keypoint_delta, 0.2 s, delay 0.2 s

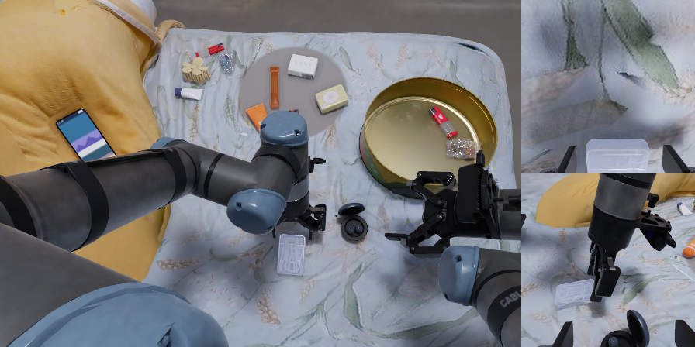R 193 625 208, -79 57 22, 26 -1 97, 87. L 21 768 210, 5 96 -29, 99 -8 -10, 76. Camera 802, -6 90 42, 100 6 0

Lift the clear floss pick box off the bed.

R478488588486487520489450525 L500507495494500499503499498
